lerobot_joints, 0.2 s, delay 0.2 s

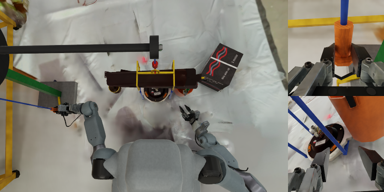R joints -97 46 7 98 55 15 -10, 320 -194 177, 79 45 -42, 25 -86 -45, 46. L joints 70 -74 -50 -85 -35 -3 -68, 287 705 268, 1 95 -30, 100 0 3, 22. Camera 127 -7 1591, 19 7 -98, 1 -100 -6
{"right_j1.pos": -97.2, "right_j2.pos": 45.8, "right_j3.pos": 7.3, "right_j4.pos": 97.9, "right_j5.pos": 55.2, "right_j6.pos": 15.0, "right_j7.pos": -9.6, "right_grip.pos": 45, "left_j1.pos": 70.5, "left_j2.pos": -74.2, "left_j3.pos": -49.8, "left_j4.pos": -85.4, "left_j5.pos": -34.9, "left_j6.pos": -2.6, "left_j7.pos": -67.8, "left_grip.pos": 22}

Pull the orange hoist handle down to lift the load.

{"right_j1.pos": -97.2, "right_j2.pos": 45.8, "right_j3.pos": 7.3, "right_j4.pos": 97.9, "right_j5.pos": 55.2, "right_j6.pos": 15.0, "right_j7.pos": -9.6, "right_grip.pos": 45, "left_j1.pos": 70.0, "left_j2.pos": -73.9, "left_j3.pos": -46.9, "left_j4.pos": -77.9, "left_j5.pos": -36.3, "left_j6.pos": -7.9, "left_j7.pos": -66.0, "left_grip.pos": 0}
